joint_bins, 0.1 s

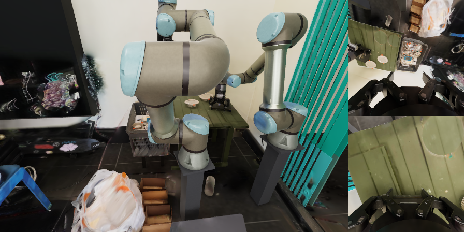R joints 95 -75 125 -141 -91 36, 444 -103 10, 0 0 -100, 52 86 0, 88. L joints 73 -127 113 -103 -82 -15, 367 335 418, 48 0 -88, -2 100 -1, 88. Camera -581 531 603, 84 -23 -49, -26 -96 0

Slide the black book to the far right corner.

127 129 127 128 128 128 255 128 128 128 128 128 128 255
